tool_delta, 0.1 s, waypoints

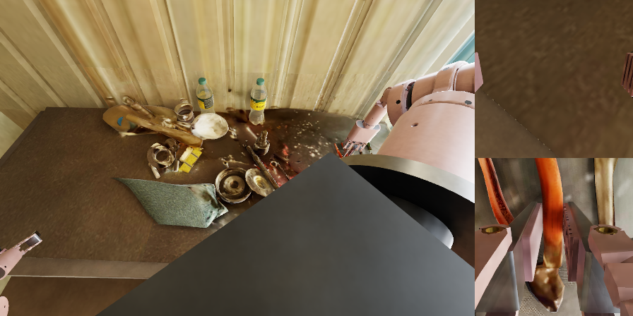R 510 770 568, 0 100 0, 98 0 -22, 14. L -693 695 161, -43 65 62, 80 -4 59, 81. Base. Head -35 54. Camera 791, 0 82 58, 100 0 0

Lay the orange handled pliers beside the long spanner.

R500500500499500501510 L500500500500500500500 B500500500 E501499
